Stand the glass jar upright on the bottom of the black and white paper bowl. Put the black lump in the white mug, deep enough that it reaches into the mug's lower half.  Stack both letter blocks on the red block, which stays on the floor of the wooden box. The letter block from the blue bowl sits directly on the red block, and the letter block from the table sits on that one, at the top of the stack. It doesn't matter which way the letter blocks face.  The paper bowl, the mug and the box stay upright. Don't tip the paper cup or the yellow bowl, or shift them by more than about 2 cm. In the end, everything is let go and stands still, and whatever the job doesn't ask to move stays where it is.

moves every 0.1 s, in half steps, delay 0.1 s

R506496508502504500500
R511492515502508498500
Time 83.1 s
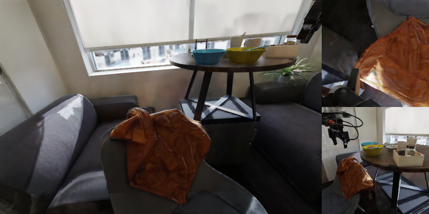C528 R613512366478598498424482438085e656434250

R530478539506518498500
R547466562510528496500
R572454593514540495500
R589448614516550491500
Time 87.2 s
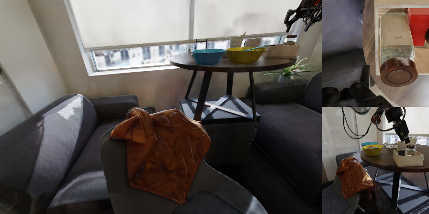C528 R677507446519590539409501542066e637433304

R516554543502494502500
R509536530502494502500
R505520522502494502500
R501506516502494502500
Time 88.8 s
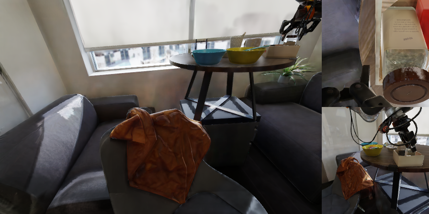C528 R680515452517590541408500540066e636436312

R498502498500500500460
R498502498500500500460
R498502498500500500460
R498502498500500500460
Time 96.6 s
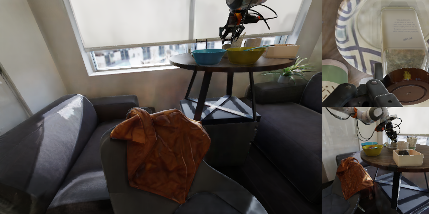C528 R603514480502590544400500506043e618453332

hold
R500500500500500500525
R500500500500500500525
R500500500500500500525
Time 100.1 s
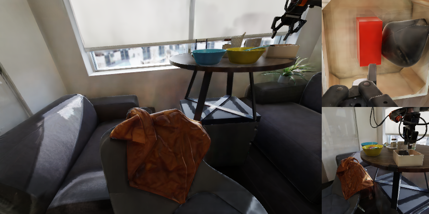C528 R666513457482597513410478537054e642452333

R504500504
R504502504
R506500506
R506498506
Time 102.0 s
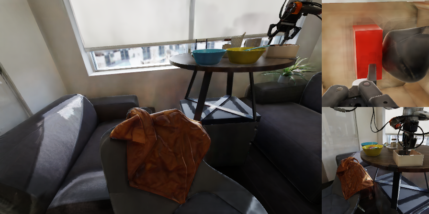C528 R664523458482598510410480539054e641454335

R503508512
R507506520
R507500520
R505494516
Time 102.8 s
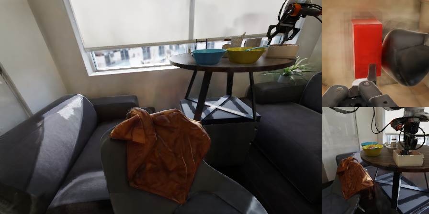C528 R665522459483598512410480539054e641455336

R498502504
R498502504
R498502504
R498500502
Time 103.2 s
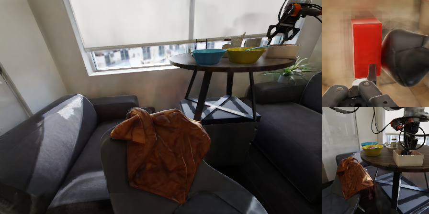C528 R665522460483598511410480539054e641456336

R498500502
hold
hold
hold
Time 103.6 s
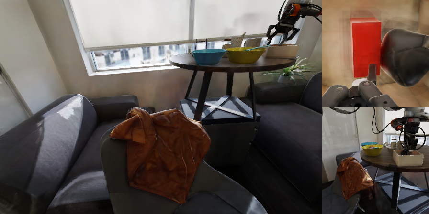C528 R665522460482598512410479539054e641456337

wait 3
R494504496500498500500
R490510494
R490516492
R492524492
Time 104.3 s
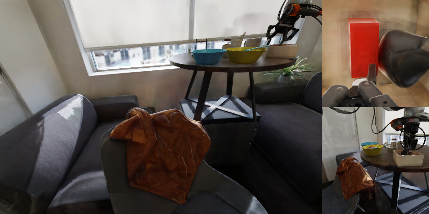C528 R664523460482598511410479538054e641456337

R496520494
R496518494
R496516496
R496514496
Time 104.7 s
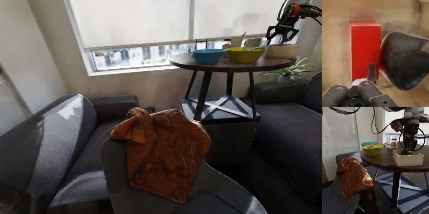C528 R664523459482598511410479538054e641456337

R496514496
R496512498
R496508498
R494504496
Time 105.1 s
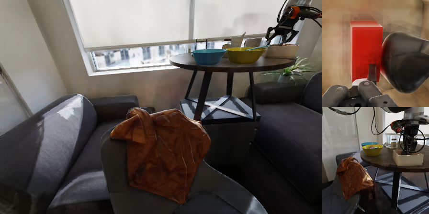C528 R664525460482598511410479538054e641456336

R494500494
R496498494
R498498494
R500498494
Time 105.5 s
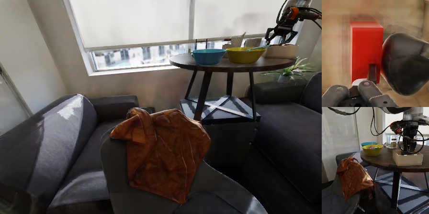C528 R663525460482598512410479538054e641455336

R502498496
R502498498
R504498498
R504498498
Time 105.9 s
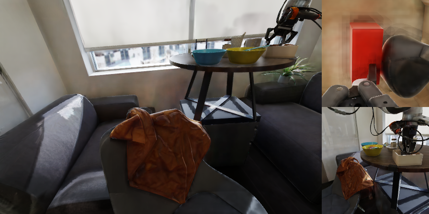C528 R663525459482598512410479538054e640455336

R504498498
R504498500
R504498500
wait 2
R502498500500498500460
R502498500500498500460
R500498500500498500460
R502500500500500500460
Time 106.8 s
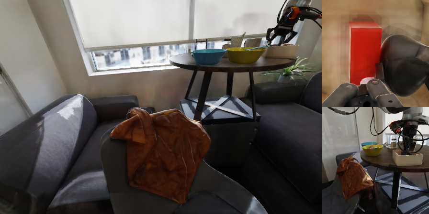C528 R663525459482598512410479538039e640454335

R502500500498500500462
R502500500498500500462
R500500500498500500462
hold
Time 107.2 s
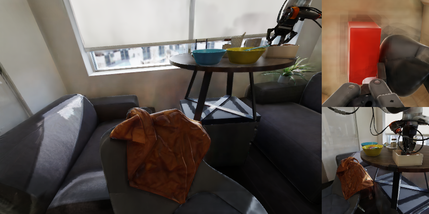C528 R663525459482598512410479538039e640454335

hold
hold
hold
R502492504
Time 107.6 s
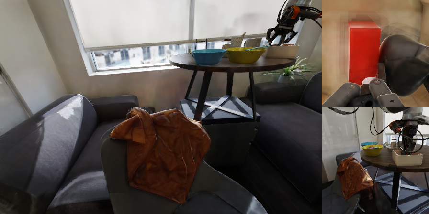C528 R663525458482598511410479538039e640454335

R502484504
R504458506
R504432508
R487400515508490490490
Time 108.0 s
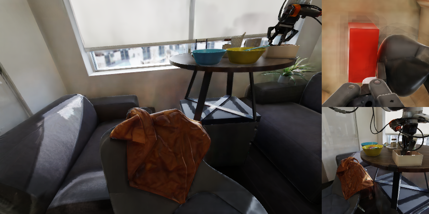C528 R663521458482598510409479537039e640454335

R471376523513480483490
R449372528515470477490
R433376527515466475490
R427408529515468477490
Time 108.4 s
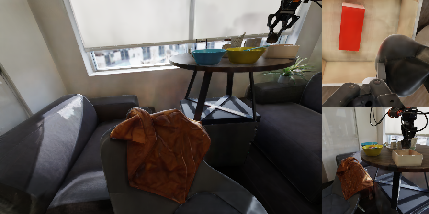C528 R658503461490599514404487524039e639454335

R429440529513472481490
R429472529511474482490
R426488533511476484490
R439496531511480486490
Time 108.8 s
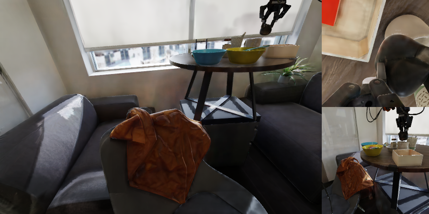C528 R647496464498598517401496511039e634454335

R452498532510484490490
R473500525510490494490
R489500522508494496490
R497500518508496498490
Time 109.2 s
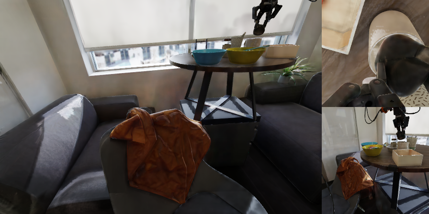C528 R641495466500598519400499505039e631454335

R497500516506496498490
R495500514506496498490
R495500514506498500490
R495500512
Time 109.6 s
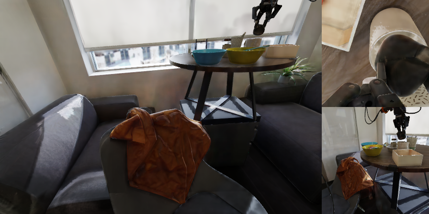C528 R642495467501598521400500504039e631454335

R496502506
R496502502
hold
hold
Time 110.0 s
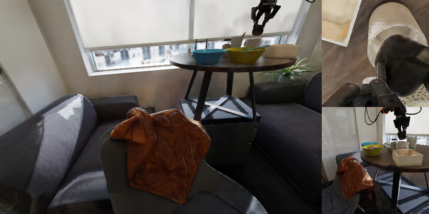C528 R641496468501598522400500504038e631454335

R498498498
R500496498
R500496498
R500496498
R500496498
R500496498
R500496498
R500506502
R500516506
R499540512498500500490
R499562518496500500490
R501576522494500500490
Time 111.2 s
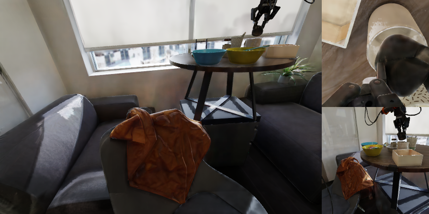C528 R641498468501598521400500504038e631455336

R501582524492500500490
R503580522492500500490
R503578520492500502490
R503568520492500502490
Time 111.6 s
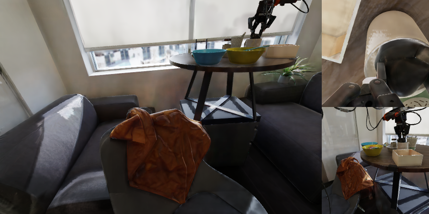C528 R641510469501599516400500504038e631458339

R501560520494500502490
R497544518
R497534514
R497518514
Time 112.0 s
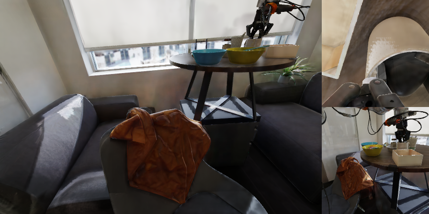C528 R641517470501599513400501504038e631461341

R497510514e505526518
R497506514
R497506514e505524516
R497506514e505524516
R497506514e505524516
R497506512e503524516
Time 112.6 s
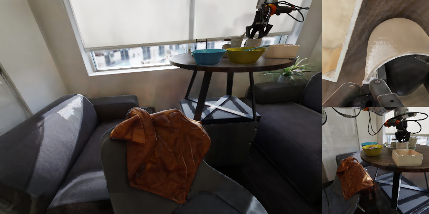C528 R641517471501599513400500504038e631462342

R500506510e503522514
R500504506e503518512
Re502514510
Re502510506
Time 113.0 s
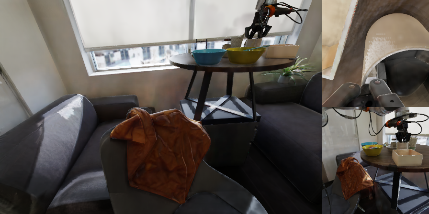C528 R641518472500599514400500504038e631464343

Re502508506
R500498498e502506504
R500498496e502506504
R502498496
R502498496e502506504
R502498496e502506504
Re502506504
Re502506504
Re502506504
Re502506504
R498500498498500500514e502506504
R498500498498500500505e502506504
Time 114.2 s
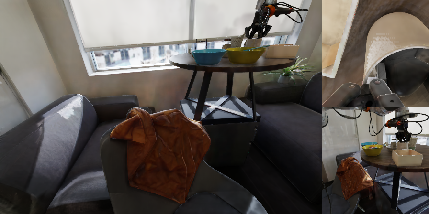C528 R641518472500599513400500504038e631464343

R498500500498500500505
hold
R500504502
R502506502
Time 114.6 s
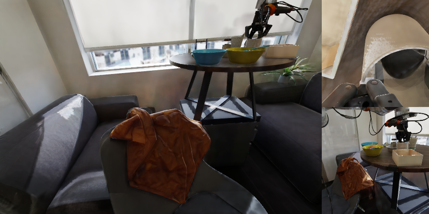C528 R641517471500599513400500504043e631464343

R502506502
R502504502
hold
hold
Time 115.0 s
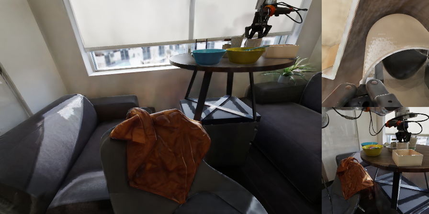C528 R641518472500599513400500504043e631465344

hold
hold
hold
hold
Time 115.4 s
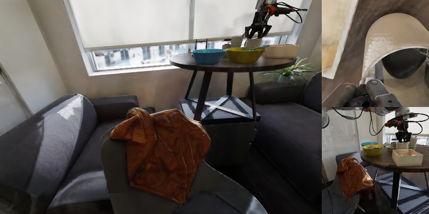C528 R641518472500599513400499504043e632465344

hold
R500500498500500500493
R500500498500500500493
R500500498500500500495
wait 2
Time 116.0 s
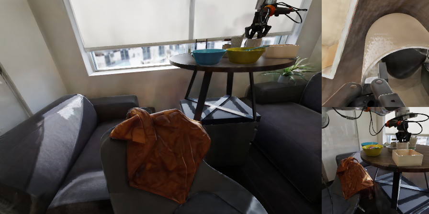C528 R641518472500599513400500504036e632464343

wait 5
R500486498502500500500
R500474496504500500500
R500442492506498500500
R499414488510498500500
R477402475506480500500
R458402462502464500500
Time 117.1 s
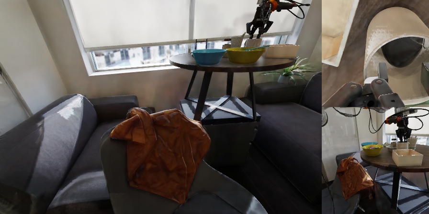C528 R641509472500599517400500502036e631461341

R413422442496444500505
R379440428492430498505
R352466419492418498500
R338486410494414498500
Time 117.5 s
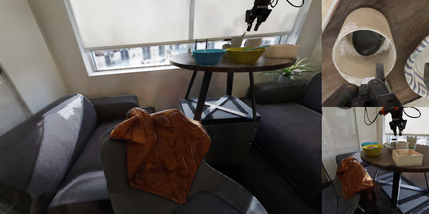C528 R625497464495599514404499472041e629455336

R338504406498412498500
R342514403500412500500
R346524405502410500500
R352532405502412500500
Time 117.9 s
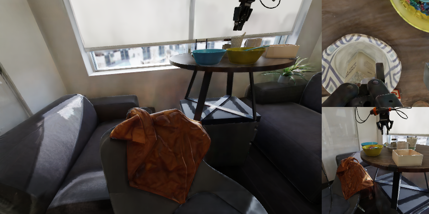C528 R597498452489599509426498433041e623448328

R356542409504412500500
R358550415504412502500
R369556424506416502500
R381558432506422502500
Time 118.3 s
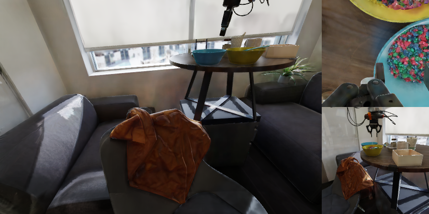C528 R572504438486599503463497407041e619443322

R406552446506434502500
R424544456506446502500
R451528474506460502500
R471518487506472500500
